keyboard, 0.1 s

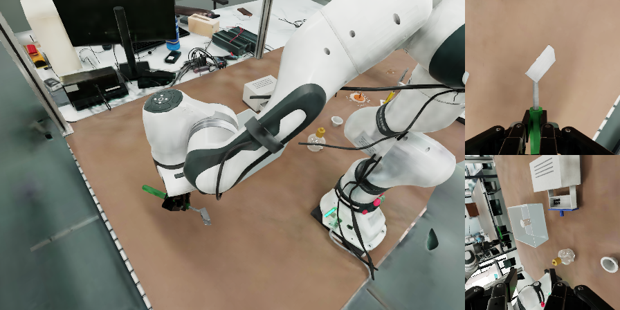R 512 455 1063, -58 54 -61, 54 81 21, 45. L -93 623 346, 3 100 -3, -42 -2 -91, 16. Camera 788, 5 76 65, 100 -7 0

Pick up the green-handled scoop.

R> a2 r7 w4 k1 e1 j2 L> x16
